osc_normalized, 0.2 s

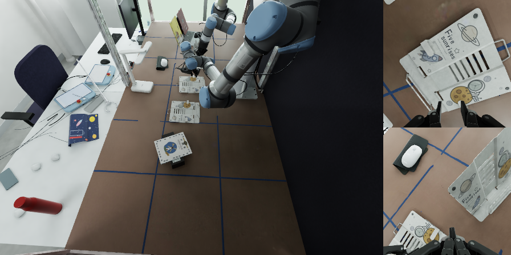R 363 -196 154, 28 -6 -96, -79 -58 -19, 0. L 396 -54 79, -20 -20 -96, 89 -44 -9, 40. Camera 375 1096 1008, 2 -55 -84, -100 -3 0

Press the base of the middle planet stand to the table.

[-0.102, 0.214, -0.096, -0.045, -0.203, 0.333, 1.00, 0.136, 0.211, -0.013, 0.200, 0.201, 0.266, 0.09]
